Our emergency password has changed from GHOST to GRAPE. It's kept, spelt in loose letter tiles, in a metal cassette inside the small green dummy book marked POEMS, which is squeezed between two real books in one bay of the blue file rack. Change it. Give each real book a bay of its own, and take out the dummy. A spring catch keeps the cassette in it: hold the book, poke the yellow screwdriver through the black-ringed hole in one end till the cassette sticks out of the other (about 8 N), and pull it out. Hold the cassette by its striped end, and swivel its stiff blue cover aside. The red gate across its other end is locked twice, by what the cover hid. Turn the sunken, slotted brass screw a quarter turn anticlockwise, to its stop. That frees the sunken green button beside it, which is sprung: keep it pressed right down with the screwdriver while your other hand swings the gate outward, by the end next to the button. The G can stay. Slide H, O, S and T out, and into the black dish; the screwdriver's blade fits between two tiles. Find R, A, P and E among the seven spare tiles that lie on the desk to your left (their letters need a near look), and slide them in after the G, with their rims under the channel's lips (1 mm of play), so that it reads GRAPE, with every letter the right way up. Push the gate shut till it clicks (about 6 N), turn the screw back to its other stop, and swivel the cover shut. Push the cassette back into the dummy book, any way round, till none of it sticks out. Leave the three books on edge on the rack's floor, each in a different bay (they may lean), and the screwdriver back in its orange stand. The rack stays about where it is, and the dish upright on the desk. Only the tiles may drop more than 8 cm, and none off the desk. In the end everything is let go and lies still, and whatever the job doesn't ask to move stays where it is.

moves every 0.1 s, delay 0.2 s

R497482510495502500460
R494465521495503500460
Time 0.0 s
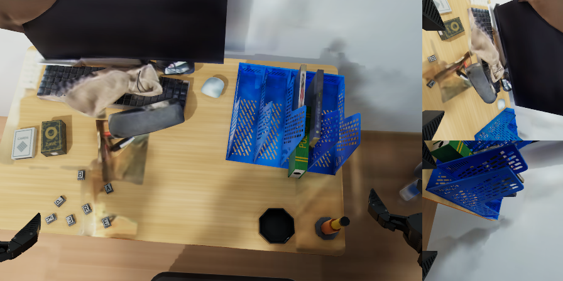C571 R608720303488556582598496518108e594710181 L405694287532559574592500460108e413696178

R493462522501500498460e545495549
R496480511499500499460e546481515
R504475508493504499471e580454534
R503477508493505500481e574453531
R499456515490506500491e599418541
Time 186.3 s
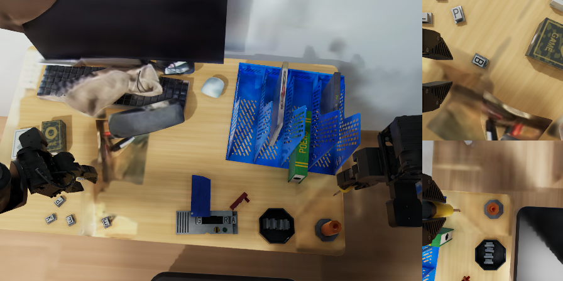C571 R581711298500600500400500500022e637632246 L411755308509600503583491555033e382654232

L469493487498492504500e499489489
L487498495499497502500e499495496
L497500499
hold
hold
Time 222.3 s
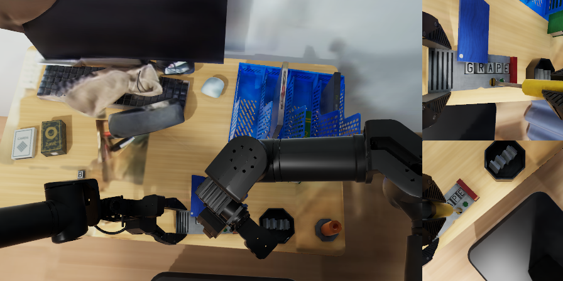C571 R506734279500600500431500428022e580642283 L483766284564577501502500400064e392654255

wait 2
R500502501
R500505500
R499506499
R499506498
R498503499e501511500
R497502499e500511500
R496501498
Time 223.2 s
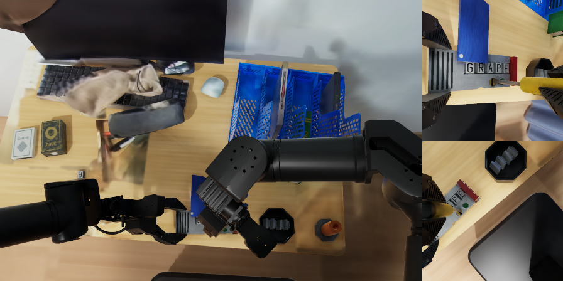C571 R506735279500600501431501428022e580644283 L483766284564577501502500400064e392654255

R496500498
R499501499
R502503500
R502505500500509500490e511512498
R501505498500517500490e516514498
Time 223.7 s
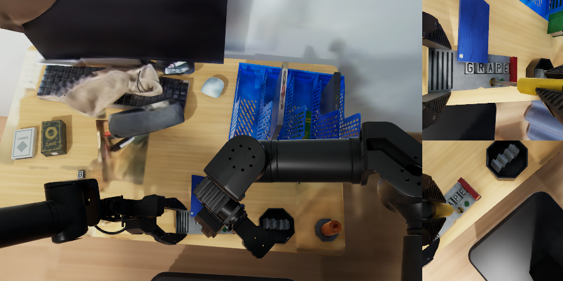C571 R505736280500600501431501428022e580647283 L483766284564577501502500400064e392654255

R501505497499520501490
R501503497499520500490
R501502497499520500490
R500502497499519500490
R500501497499519500490
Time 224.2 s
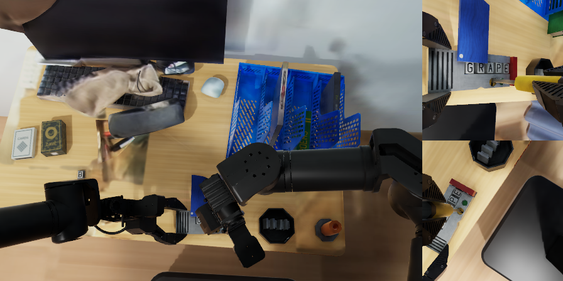C571 R505737280500600501410501457022e587651282 L483766284564577501502500400064e392654255

R500501497500520500490
R500500497500520501490
R500500497499520501490
R500500497499520501490
R499500497500519500490
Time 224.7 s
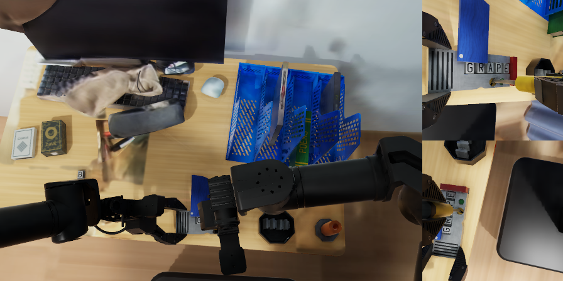C571 R506737280500600500400500493022e591654280 L483766284564577501502500400064e392654255

R499501497500519500490
R499501497500519500490
R499501497500519501490
R499501498500519501490
R498501498500520501490
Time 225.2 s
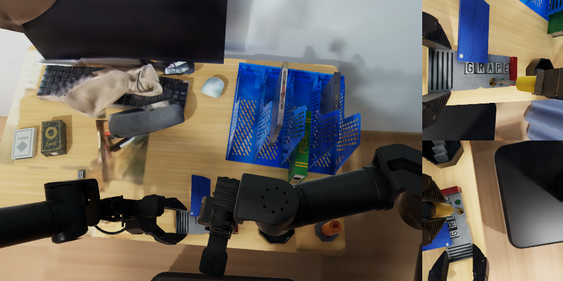C571 R506737280501600501404500529022e592658279 L483766284564577501502500400064e392654255

R498501498500520500490e490503502
R498500498500519500490e489502502
R498500498500518500490
R498500498500519501490
R498500498500520501490
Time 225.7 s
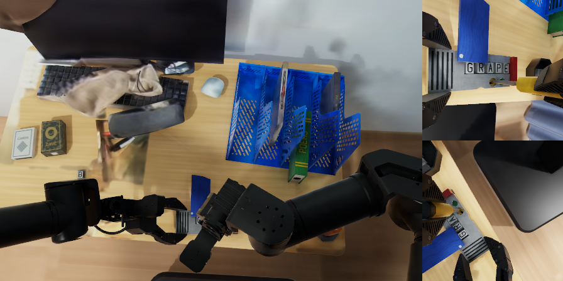C571 R506737280501600500419501559022e589661279 L483766284564577501502500400064e392654255

R498501498500519501490
R497501499500519500490
R497501499500511500490
R497501499
R498500499
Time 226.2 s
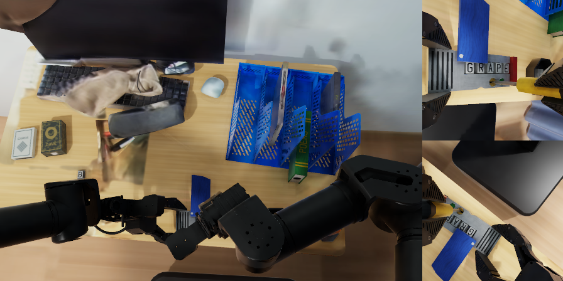C571 R506737279501600500444501583022e583665280 L483766284564577501502500400064e392654255

hold
R500500500
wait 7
R500497500500492500490
R499494500500484500490
R500483501500489500490
R502474501
R496480516501498504490
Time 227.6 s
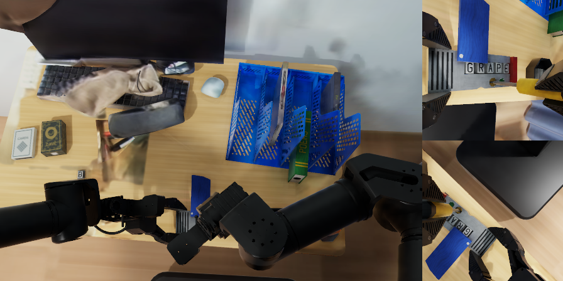C571 R506734279500600499434501575022e586663279 L483766284564577501502500400064e392654255

R493491530501497509490
R497498526499499507490
R494501524499500505490e509501498
R486502529500499505490e502501499
R488501529500500504490
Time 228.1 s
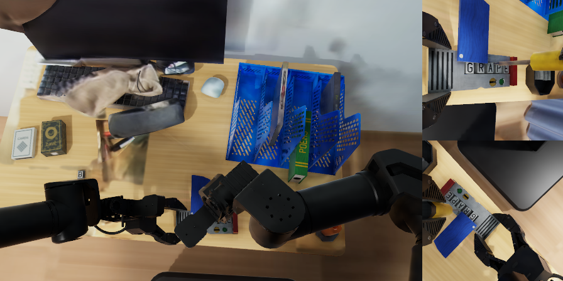C571 R502729289490599500431493572022e591662279 L483766284564577501502500400064e392654255

R487502527500499505490
R485503526499499506490
R488502525499500505490
R493501515
R494501511500499502490
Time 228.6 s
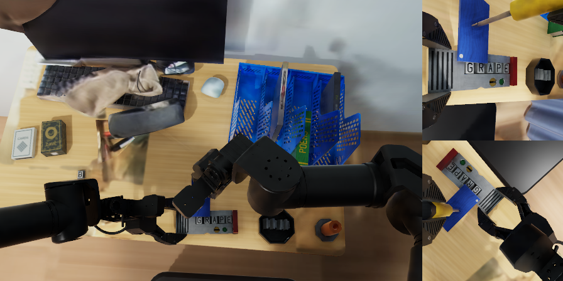C571 R496730304480598500431486571022e591663278 L483766284564577501502500400064e392654255

R492501511
R494501512499500502490
R494500510
R496501509500500502490
R496500506
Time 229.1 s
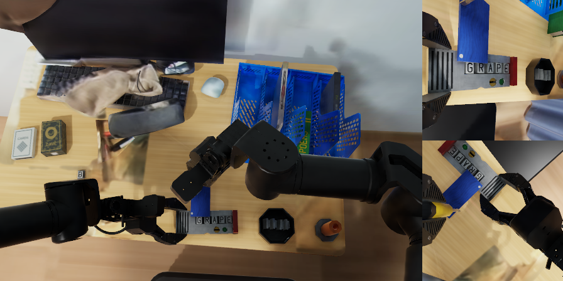C571 R493731310477597500431484571022e589664278 L483766284564577501502500400064e392654255

R497501505
R497500505500499501490
R496500505
R497500505
R498500502
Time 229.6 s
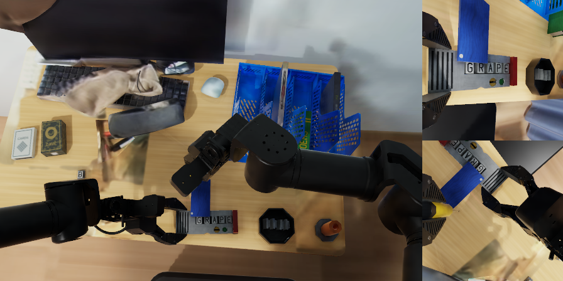C571 R491731313475597500431482570022e588665278 L483766284564577501502500400064e392654255

hold
hold
hold
R498506499499500501490
R497514498
R512511498499500497490
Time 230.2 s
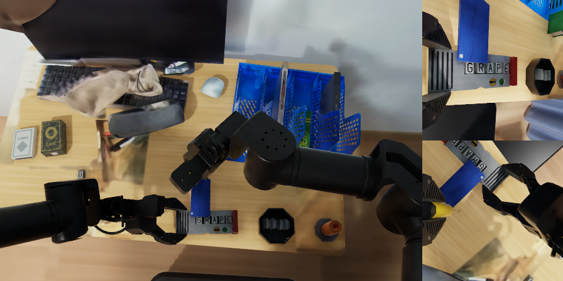C571 R491731314475597500431482570022e588665279 L483766284564577501502500400064e392654255

R526504499499499493490
R532499498501500492490
R533499493501500492490
R530500485500500493490
R528500481500500493490
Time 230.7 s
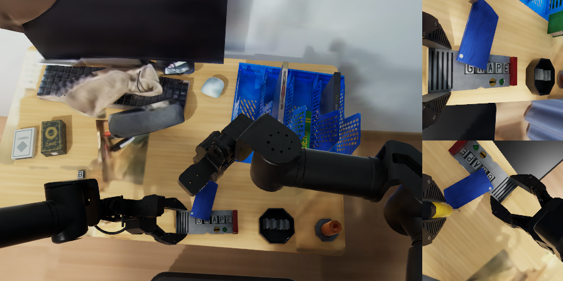C571 R500734311483599499429488570022e592664278 L483766284564577501502500400064e392654255

R523501476500500493490
R519501473500500493490
R514501471500499493490
R510501471499499493490
R506501477499499495490
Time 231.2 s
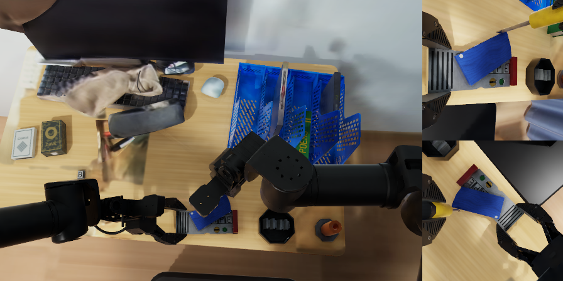C571 R510733301493600500429495570022e597661277 L483766284564577501502500400064e392654255

R503501483
R502501486
R502501485500500498490e496492503
R502501490e496492503
R502500495
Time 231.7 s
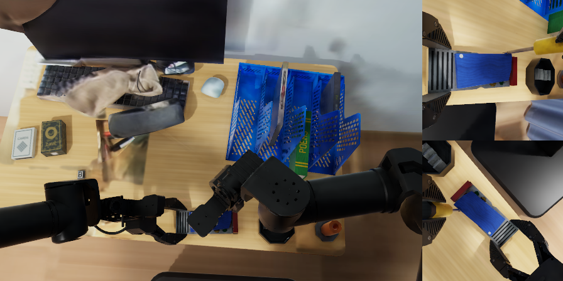C571 R511734292498600500429499570022e596660278 L483766284564577501502500400064e392654255

R501498503
R500496508
R500480507
R500465503
R499474503
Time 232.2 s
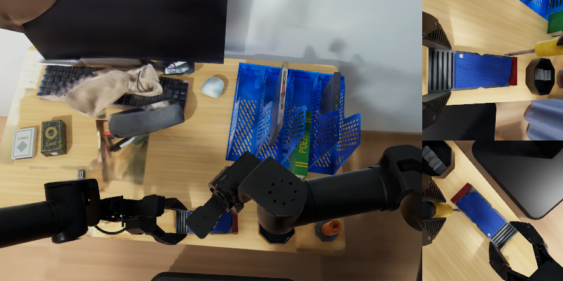C571 R512731292500600499428501570022e595657279 L483766284564577501502500400064e392654255

R500491502e501490501
R502500499e501494501
R502500501
hold
hold
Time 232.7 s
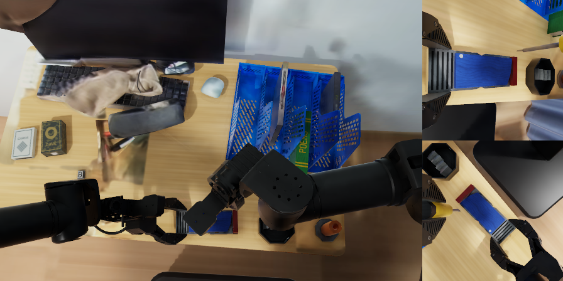C571 R511724293499600500428499570022e596652279 L483766284564577501502500400064e392654255

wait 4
R512497498500508501490
R522493496500515502490
R525491495500517503490
R524492495501517504490
R525492494501517503490
R525492493500517503490
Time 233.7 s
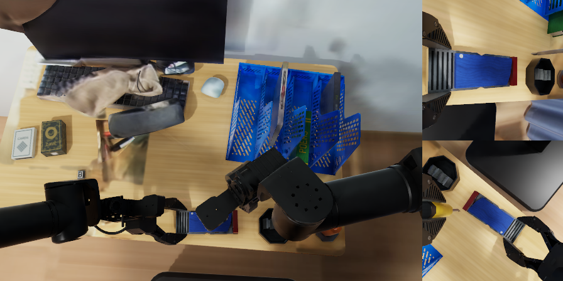C571 R522721292496600501448497585022e603653276 L483766284564577501502500400064e392654255

R524492495500518504490
R524492495501518504490
R525492495499514505490
R514495496501511501490e509451500
R514495497502514500490e503437503
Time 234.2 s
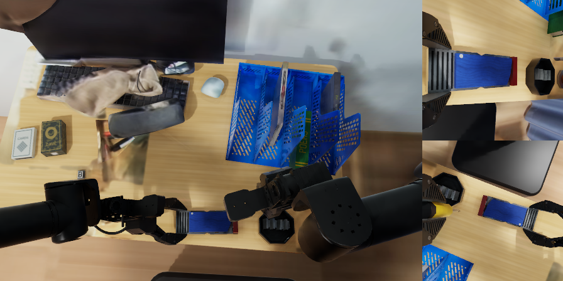C571 R535717289490599503475495597022e612654271 L483766284564577501502500400064e392654255

R520487495503519500490e507432499
R529481491503525502490e516440491
R537477487502529502490e523445483
R541474486501533503490e529446475
R544474485500536502490e532447470
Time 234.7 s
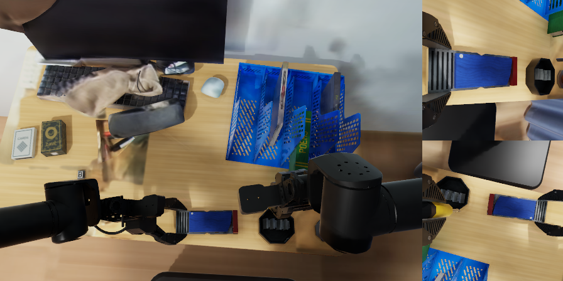C571 R541720289491600505489494599022e617644268 L483766284564577501502500400064e392654255

R545476486499537502490e532451466
R545479490499538500490e530457465
R544484495498535499490e526467466
R540491498498530498490e522477470
R533498500498522498490
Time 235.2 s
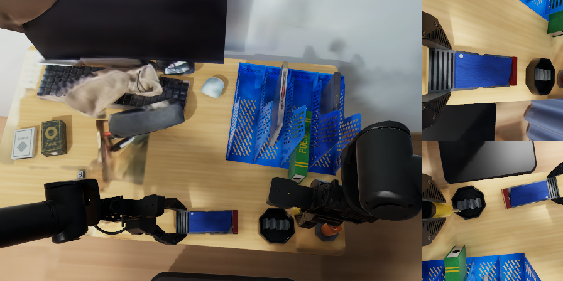C571 R558715283493600505534497594022e626630259 L483766284564577501502500400064e392654255

R528500497497519498490
R527500497498519499490
R515500498499511499490
R513501498499509499490e505494489
R515500498499511499490
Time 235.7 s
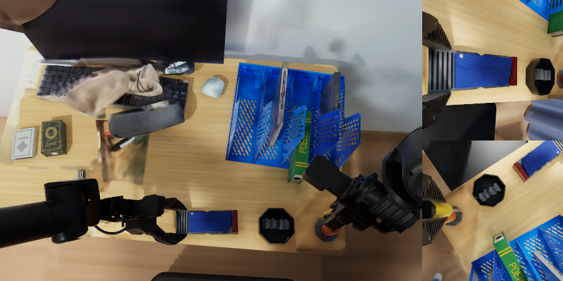C571 R571714281498600503562499578022e634625248 L483766284564577501502500400064e392654255

R517500498499511499490
R510500500499507500490
R507500500499506500490
R508500500499506500490
R508500499499505500490
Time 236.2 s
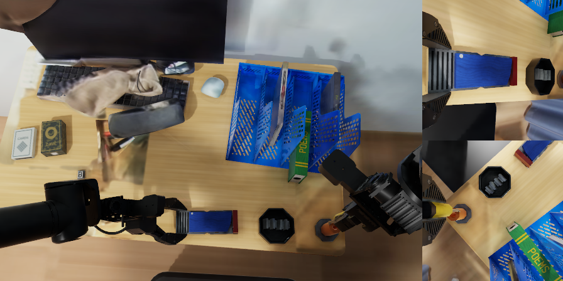C571 R577714280499600501573500568022e637624243 L483766284564577501502500400064e392654255

R507500499500505500490
R507500499500505500490
R506501499499505500490e501495495
R506500500499505499490e500495496
R505499501500503499490
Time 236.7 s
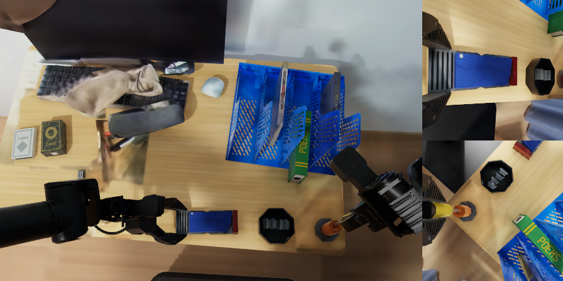C571 R581714279499600500579501561022e638625240 L483766284564577501502500400064e392654255

hold
hold
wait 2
R500505499
R499510498
R499514497
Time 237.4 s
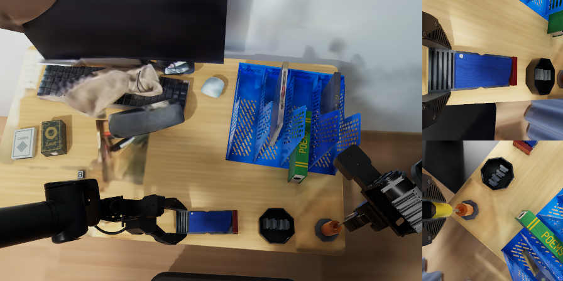C571 R582714279500600500581500559022e639625239 L483766284564577501502500400064e392654255

R499514498
R499514498
R499515498
R499519499
R499522499
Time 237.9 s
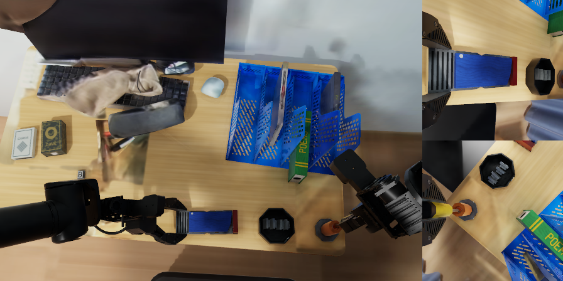C571 R582722279500600500581500559022e639628240 L483766284564577501502500400064e392654255

R499521498
R499518498
R499515498
R499509498
R499508498
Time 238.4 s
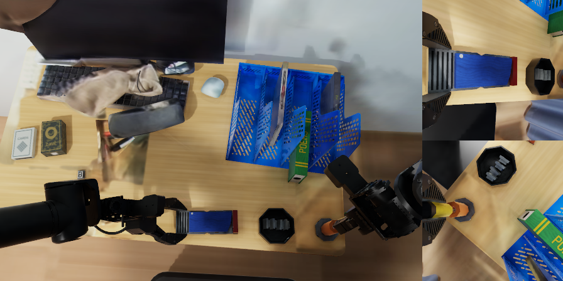C571 R582731279500600500581500559022e639631242 L483766284564577501502500400064e392654255

R499508499
R499508498
R499507498
R499507498
R499507499
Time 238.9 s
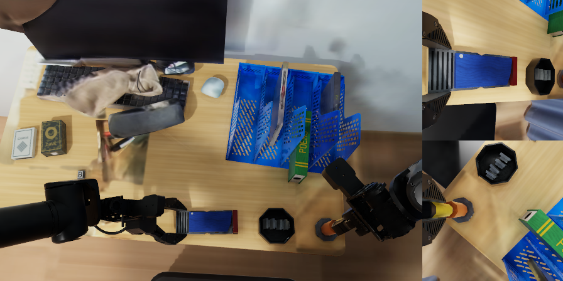C571 R582734279500600500581500559022e639632243 L483766284564577501502500400064e392654255

R499507499
R500504499
hold
hold
hold
